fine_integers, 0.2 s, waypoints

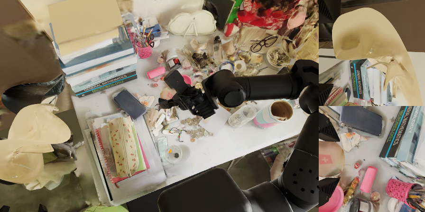R 438 -119 89, 51 23 -83, 41 -91 0, 73. L 260 452 217, 89 -36 -28, -36 -93 4, 108. Camera 168 38 991, 25 -11 -96, -41 -91 0
43849,-11858,8869,-28268,-5995,-8614,7284,26020,45166,21692,22892,-3907,17092,10780

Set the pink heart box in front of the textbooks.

47070,-6237,10524,-26582,-9405,-8277,6000,26020,45166,21692,22892,-3907,17092,10780
